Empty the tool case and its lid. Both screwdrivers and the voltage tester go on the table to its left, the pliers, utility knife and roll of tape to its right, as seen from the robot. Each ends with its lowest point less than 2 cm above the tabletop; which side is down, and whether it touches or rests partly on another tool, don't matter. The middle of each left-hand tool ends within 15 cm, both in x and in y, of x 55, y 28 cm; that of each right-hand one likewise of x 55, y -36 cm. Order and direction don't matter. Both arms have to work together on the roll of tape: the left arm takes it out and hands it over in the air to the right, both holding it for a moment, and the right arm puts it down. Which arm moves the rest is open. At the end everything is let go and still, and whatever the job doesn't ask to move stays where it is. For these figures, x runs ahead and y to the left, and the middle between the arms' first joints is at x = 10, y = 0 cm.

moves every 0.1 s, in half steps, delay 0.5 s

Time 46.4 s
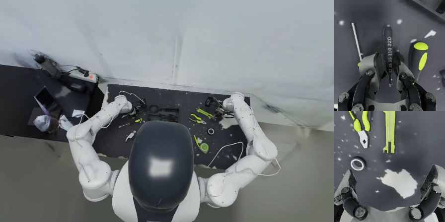C571 R585779346478597510548502588119e610697266 L444810352527596512530503405012e389712288

hold
L498506500
L498510500
L500512500
L502512500
L502514500
L502514498
L502514498
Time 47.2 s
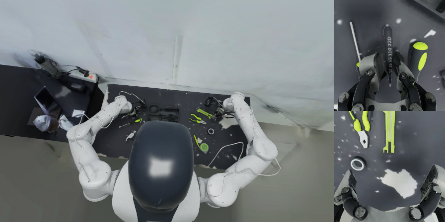C571 R585779346478597510548502588119e610697266 L444811351527596512531503405012e389712288

L502510498
L502504498
hold
L502500500500500500515
L502502500500500500515
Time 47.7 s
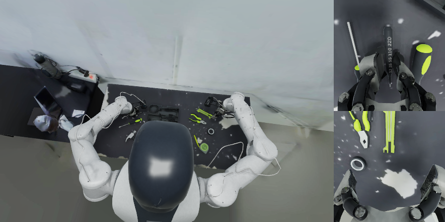C571 R585779346478597510548502588119e610697266 L444814352527596512531503405012e390714288

L502502500500500500511
hold
hold
hold
hold
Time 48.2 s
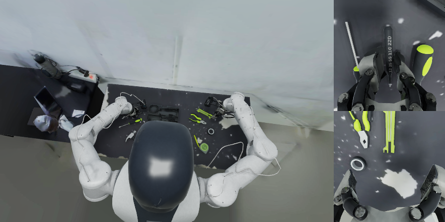C571 R585779346478597510548502588119e610697266 L444814352527596512531503405018e390714288

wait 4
L500474500
L500450500
L494416504
L490398503
L476396498502500500540
L465402491502500500540
L463426491504500500540e460474469
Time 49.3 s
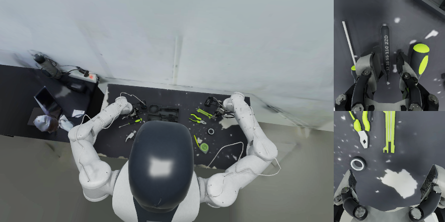C571 R585779346478597510548502588119e610697266 L444814350526596511531502405025e390714288

L467448490504502500540e470484470
L483476491500502498540
L494492498500500500537
L500498500500500500522
L500498500500500500509
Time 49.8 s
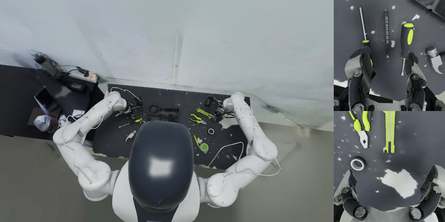C571 R585779346478597510548502588119e610697266 L438790348526596511532502405062e379703284

hold
hold
hold
hold
hold
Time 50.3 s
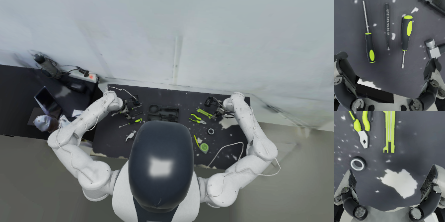C571 R585779346478597510548502588119e610697266 L435785347526596512531503405118e376702281

hold
hold
hold
hold
hold
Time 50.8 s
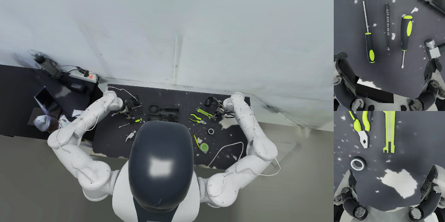C571 R585779346478597510548502588119e610697266 L435785347526596512531503405119e376702281

hold
hold
hold
hold
hold
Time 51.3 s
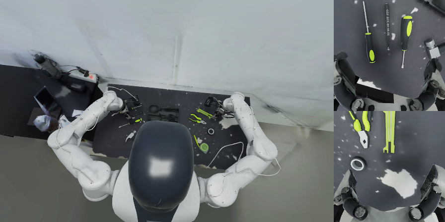C571 R585779346478597510548502588119e610697266 L435785347527596512531503405119e376702281

done
